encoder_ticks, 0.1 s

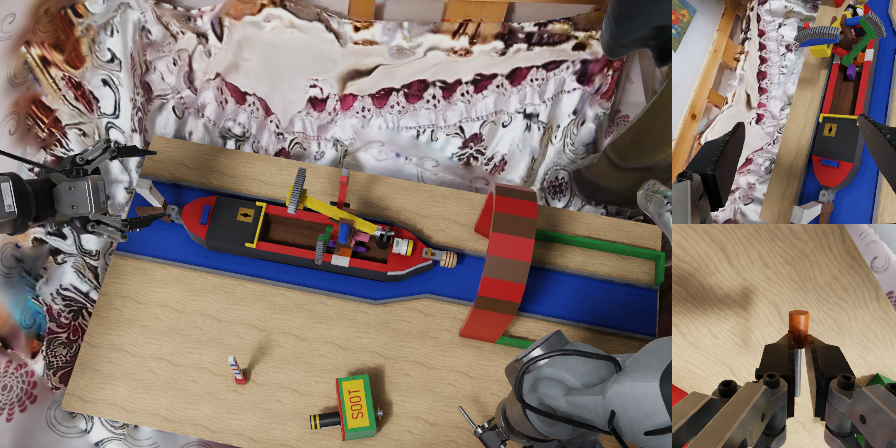R joints 72 59 -128 132 -42 23 -18, 282 -132 205, 3 18 -98, -62 77 12, 11. L joints -40 -10 74 -89 -47 -9 56, 541 293 410, 44 -69 -58, -87 -18 -45, 72. Camera 106 59 1290, 40 1 -92, 3 -100 0
2862,2724,596,3545,1572,2307,1845,11,1588,1930,2895,1036,1517,1943,2683,72

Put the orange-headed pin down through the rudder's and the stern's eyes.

2893,2669,576,3558,1620,2272,1840,0,1564,1927,2881,977,1590,1923,2665,52
